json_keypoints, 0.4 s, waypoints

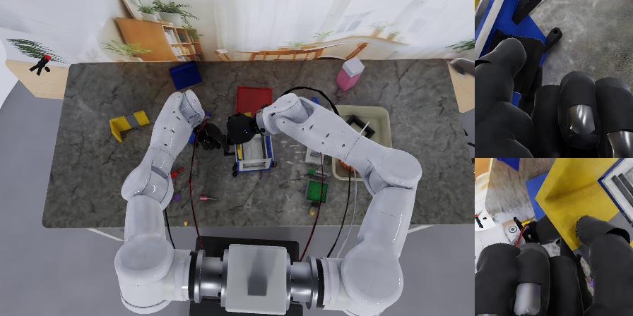R 473 59 195, 27 8 -96, 11 -99 -5, 9, tips -2 -136 206, 2 -143 192, -25 -123 111, 3 -113 108, 6 -116 93. L 449 91 83, -37 -92 -15, 7 13 -99, 9, tips 24 145 192, 31 158 180, -4 137 98, 19 125 96, 23 129 78. Camera -14 32 1277, 34 2 -94, 4 -100 0
{"right": {"points": [441.2, 50.2, 310.2, 471.8, 73.6, 195.6, 475.1, 45.2, 194.3], "thumb": [-2.1, -135.9, 205.9], "index": [2.4, -143.3, 191.9], "middle": [-24.9, -123.0, 111.4], "ring": [3.0, -113.3, 107.6], "little": [5.7, -116.4, 93.0]}, "left": {"points": [492.6, 201.4, 101.0, 449.8, 93.2, 68.5, 447.5, 89.3, 97.6], "thumb": [24.4, 144.8, 192.0], "index": [30.5, 157.6, 180.5], "middle": [-4.1, 137.0, 97.9], "ring": [19.2, 125.1, 96.3], "little": [22.8, 128.9, 78.4]}}

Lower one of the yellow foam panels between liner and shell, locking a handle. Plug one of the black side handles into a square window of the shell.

{"right": {"points": [441.0, 50.2, 299.8, 472.0, 67.7, 184.8, 474.2, 47.8, 184.1], "thumb": [-2.9, -135.5, 206.4], "index": [2.3, -143.5, 192.1]}, "left": {"points": [492.8, 201.8, 101.6, 449.4, 93.1, 73.5, 448.0, 90.3, 93.3], "thumb": [23.8, 144.8, 192.2], "index": [30.4, 158.0, 180.8], "middle": [-4.2, 137.0, 97.9]}}
